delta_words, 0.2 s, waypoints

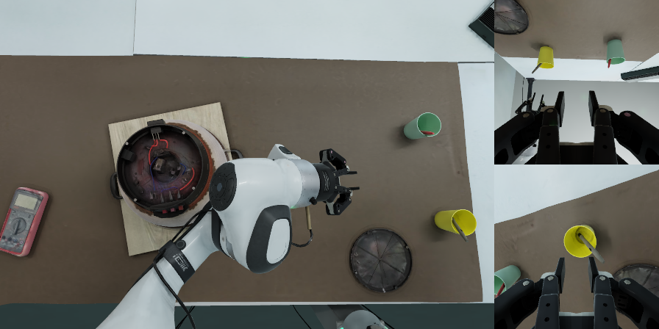R 660 653 -96, 14 98 17, -25 20 -95, 31. L 246 593 37, 80 59 6, -8 0 100, 32. Camera 879, 2 99 12, 100 -2 0

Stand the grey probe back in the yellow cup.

R left 14 up 20 near 7 tipaway 1 tipleft 1 open 1 L right 0 tipaway 0 open 1
